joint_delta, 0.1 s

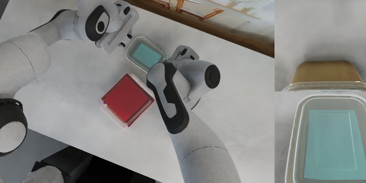R joints -9 38 24 -108 28 150 -50, 637 -35 106, 8 49 -87, 98 -17 -1, 38. L joints 23 50 -29 -87 -7 124 -25, 684 147 105, -12 -48 -87, 97 -24 -1, 36. Camera 438 -14 973, 8 4 -100, 40 -92 0

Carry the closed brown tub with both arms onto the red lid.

R504507480512488503515501 L488513511519511510489501
